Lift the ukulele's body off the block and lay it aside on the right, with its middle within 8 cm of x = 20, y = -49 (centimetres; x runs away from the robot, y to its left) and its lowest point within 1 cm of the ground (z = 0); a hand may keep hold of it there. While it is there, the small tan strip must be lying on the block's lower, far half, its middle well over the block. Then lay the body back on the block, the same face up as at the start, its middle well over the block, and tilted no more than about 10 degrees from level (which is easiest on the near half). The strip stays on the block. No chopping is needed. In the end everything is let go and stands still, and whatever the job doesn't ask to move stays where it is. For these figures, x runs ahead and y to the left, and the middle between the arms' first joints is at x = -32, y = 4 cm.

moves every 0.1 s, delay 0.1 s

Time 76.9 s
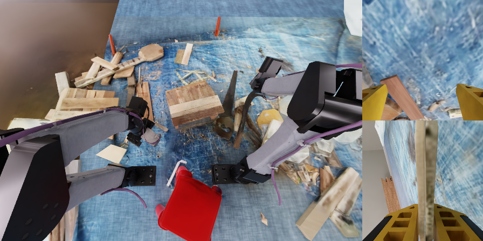C570 R619624360564547561465588469011 L457647282499600501450501414082

L509502492501497500508
L505505497501497500500
L502507502502497499500
L502508506503498499500
L503508507503498499500
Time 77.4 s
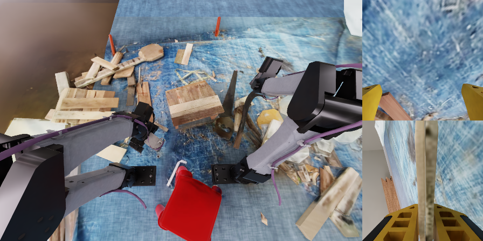C570 R619624360564547561465588469011 L460648278498600499450499414092

L503508508503498499500
L503505508504499499500
L503504508504499499500
L503504508504499499500
L503504507503499499500
L503504507503499499500
L503504507503499499500
L503504508503499499500
L503504508503499499500
L502501508503499499500
L502499509504499499500
L500499510504499499500
L499499512504499499500
L498500513504499499500
L498500513504499499500
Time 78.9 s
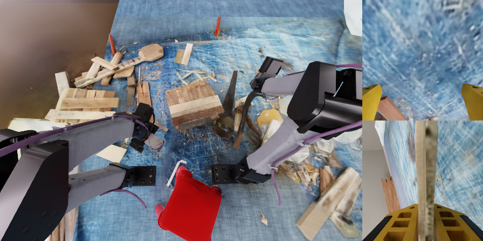C570 R619624360564547561465588469011 L460650278499600499450499413092

L499500513503500499500
L500500511503501499500
L500500511503500499500
L501500511503500499500
L501500511503500499500
